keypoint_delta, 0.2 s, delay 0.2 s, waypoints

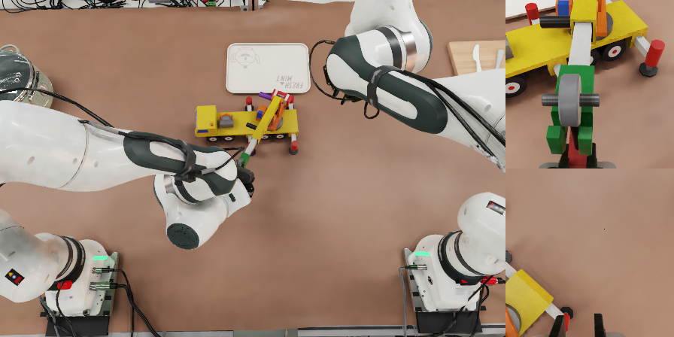R 223 772 490, 0 100 0, 73 0 -68, 25. L -48 921 324, 30 72 63, 91 -2 -41, 14. Camera 1033, -1 94 35, 100 1 0

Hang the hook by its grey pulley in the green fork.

R501500500495501503501501496 L500496498487499507513498495
